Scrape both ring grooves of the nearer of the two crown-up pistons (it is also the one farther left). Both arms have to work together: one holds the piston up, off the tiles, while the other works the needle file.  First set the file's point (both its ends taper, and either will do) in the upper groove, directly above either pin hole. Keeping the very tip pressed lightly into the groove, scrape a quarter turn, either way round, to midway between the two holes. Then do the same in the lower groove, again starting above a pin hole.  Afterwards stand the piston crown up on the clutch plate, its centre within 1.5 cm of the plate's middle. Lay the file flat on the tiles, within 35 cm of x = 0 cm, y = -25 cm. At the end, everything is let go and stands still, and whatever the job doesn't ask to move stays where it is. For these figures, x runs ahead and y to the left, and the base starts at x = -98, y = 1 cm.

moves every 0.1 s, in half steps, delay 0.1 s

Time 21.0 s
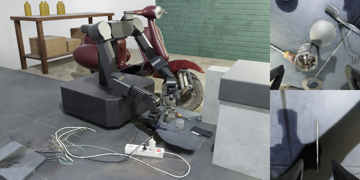C520 R538707634500600499451499413045e466632652 L570688678500600499400500508099e559617752

hold
hold
R509506496500500500485
R517510493500500500485
R522516489500500500491
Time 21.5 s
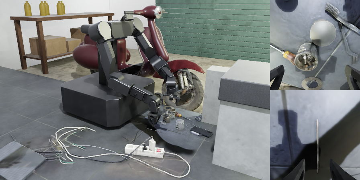C520 R538708634500600499451500413034e466632651 L570688678500600500400500508099e559617752

R531516487
R526516491
R515512497
R514512505e524488482
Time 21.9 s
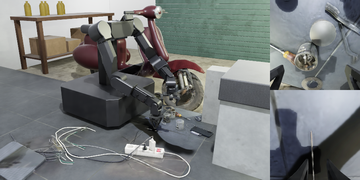C520 R540711629500600497451497413029e471630648 L570688678500600500400500508099e559617752

R516512508e527488483
R512510493
R512510496
R510512500
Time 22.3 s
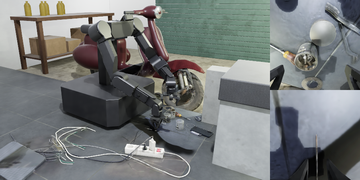C520 R542713630501600499451499413029e474628646 L570688678500600500400500508099e559617752

R508510501
R507506500
R510500500
R512498503
